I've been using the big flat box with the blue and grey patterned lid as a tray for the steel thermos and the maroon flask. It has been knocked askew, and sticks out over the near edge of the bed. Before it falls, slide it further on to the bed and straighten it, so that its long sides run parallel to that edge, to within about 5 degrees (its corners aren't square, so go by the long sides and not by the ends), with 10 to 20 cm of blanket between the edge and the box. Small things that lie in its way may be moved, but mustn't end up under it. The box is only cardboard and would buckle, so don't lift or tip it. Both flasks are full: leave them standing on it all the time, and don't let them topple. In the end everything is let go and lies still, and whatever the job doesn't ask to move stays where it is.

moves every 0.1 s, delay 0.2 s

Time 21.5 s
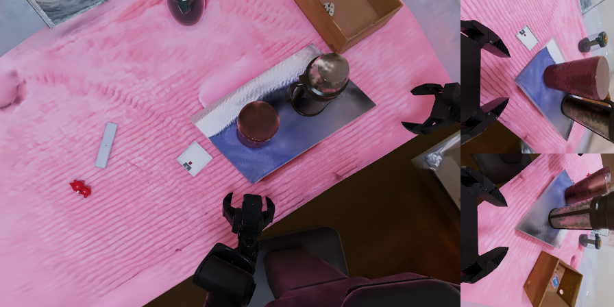C583 R629763316439576522534500594095e668688220 L516768253507578562599501487095e480706141

R503499500 L502501498
R503499500 L502501498
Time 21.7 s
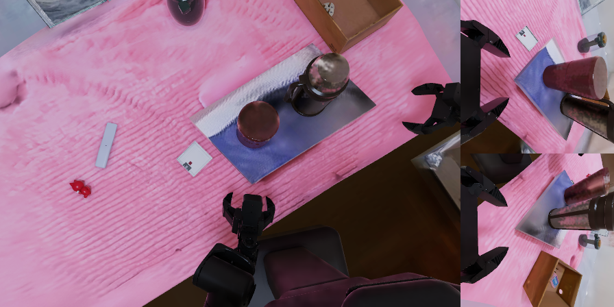C583 R629763316439576522534500594095e668688220 L516768253507578562599501487095e480706141

R503499500 L502501498
R502499500 L502501498
hold
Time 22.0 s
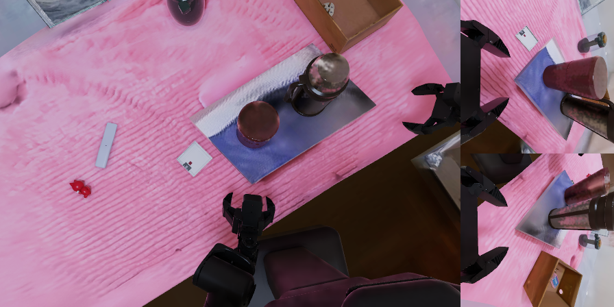C583 R629763316439576522534500594095e668688220 L516768253507578562599500487095e480706141

hold
hold
